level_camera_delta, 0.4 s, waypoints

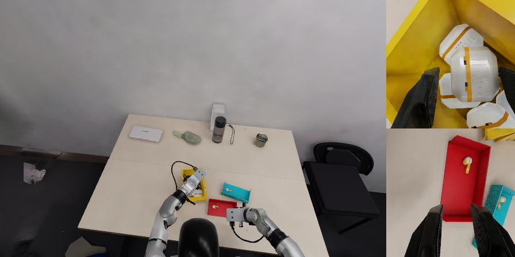R 214 956 325, -41 85 32, -2 -36 93, 27. L 40 1024 521, 19 80 56, 73 27 -63, 57. Camera 1073, 2 75 66, 100 -3 0

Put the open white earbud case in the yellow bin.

R500500500500500500499 L495475496501500502501
